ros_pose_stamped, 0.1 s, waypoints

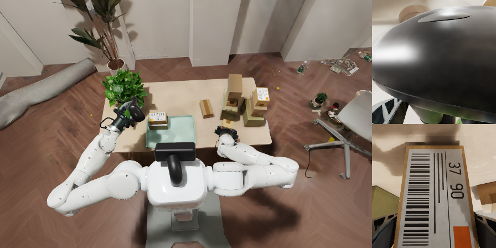R 427 -295 96, 77 -20 -60, 28 96 4, 68. L 444 261 335, 84 -53 10, -20 -49 -84, 49. Camera -199 -46 1256, 49 1 -87, 0 -100 -2
right_pose: {position: {x: 0.4274, y: -0.2951, z: 0.0959}, orientation: {x: 0.137, y: 0.884, z: -0.047, w: 0.445}}
right_gripper: {position: 0.0680}
left_pose: {position: {x: 0.4441, y: 0.2614, z: 0.3348}, orientation: {x: -0.472, y: 0.474, z: -0.724, w: 0.168}}
left_gripper: {position: 0.0488}

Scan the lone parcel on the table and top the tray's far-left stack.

right_pose: {position: {x: 0.4194, y: -0.2150, z: 0.1475}, orientation: {x: 0.304, y: 0.913, z: 0.157, w: 0.223}}
right_gripper: {position: 0.0278}
left_pose: {position: {x: 0.4441, y: 0.2614, z: 0.3346}, orientation: {x: -0.471, y: 0.476, z: -0.722, w: 0.170}}
left_gripper: {position: 0.0046}
